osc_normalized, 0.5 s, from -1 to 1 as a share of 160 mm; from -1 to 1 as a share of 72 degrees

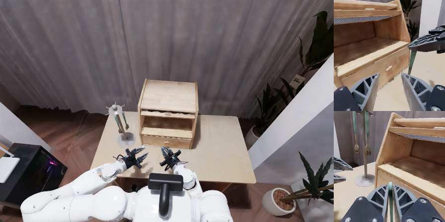R 368 30 228, 77 60 -21, 63 -77 10, 7. L 343 148 217, 69 -67 -27, -71 -70 -7, 33. Camera -120 -8 1198, 64 3 -77, 6 -100 2

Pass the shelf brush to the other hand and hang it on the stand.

[0.004, -0.008, 0.001, 0.092, 0.065, 0.007, 1.00, -0.037, -0.249, -0.081, -0.013, -0.036, -0.047, 0.21]
